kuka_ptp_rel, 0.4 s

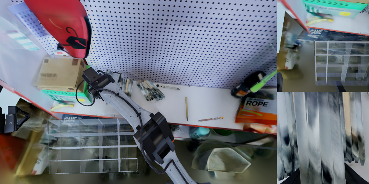R joints 40 141 132 -65 21 50, 450 73 79, 42 -11 -90, -22 -98 2, 43. L joints 34 84 103 -87 15 31, 266 358 297, 45 -1 -89, 0 -100 1, 98. Camera 108 -30 706, 48 -2 -88, -5 -100 0

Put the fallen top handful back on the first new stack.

R: PTP_REL {A1 1.82, A2 -0.77, A3 -5.05, A4 3.00, A5 0.13, A6 2.45}
R: GRIP(0.0)
